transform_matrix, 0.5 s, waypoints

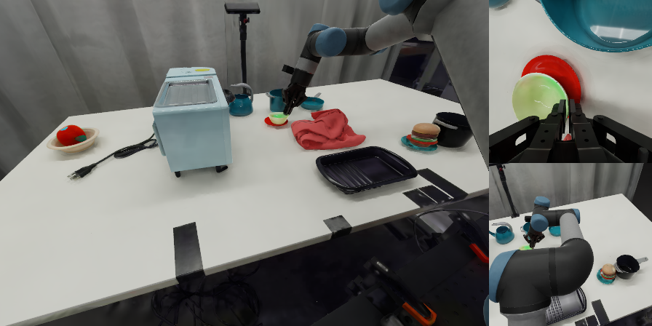R 801 -83 50, 0 37 -93, 0 -93 -37, 4. Camera 149 391 379, 74 -31 -60, -40 -91 -3
matrix: 1.000 0.004 -0.003 0.801 0.005 -0.928 0.372 -0.083 -0.001 -0.372 -0.928 0.050; gripper: 0.004

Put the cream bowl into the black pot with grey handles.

matrix: 0.994 -0.110 0.002 0.781 -0.105 -0.944 0.312 -0.102 -0.033 -0.310 -0.950 0.113; gripper: 0.000
